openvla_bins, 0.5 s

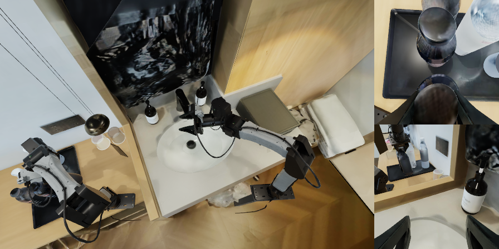R -22 -6 809, -97 10 20, 0 -88 47, 60. L -586 233 792, -46 59 67, -49 -79 37, 35. Camera 889, 0 -46 -89

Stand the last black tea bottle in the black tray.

128 128 128 128 128 128 156 128 128 128 129 129 128 0
